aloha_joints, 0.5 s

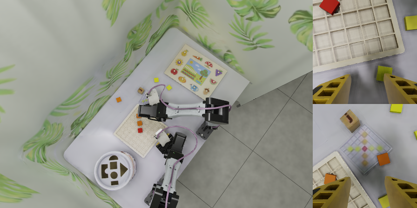R joints 34 95 61 -43 22 64, 310 -99 85, 38 -20 -90, -54 -84 -4, 47. L joints -71 81 34 -25 -24 -56, 149 14 37, 48 -11 -87, -19 -98 2, 48. Camera 155 66 1352, 11 -14 -98, -78 -62 0
[-1.233, 1.419, 0.586, -0.442, -0.425, -0.979, 0.51, 0.588, 1.665, 1.066, -0.746, 0.387, 1.123, 0.50]

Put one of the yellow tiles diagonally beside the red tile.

[-1.255, 1.539, 0.600, -0.285, -0.350, -0.795, 0.51, 0.074, 1.419, 0.644, -0.236, 0.123, 0.263, 0.50]
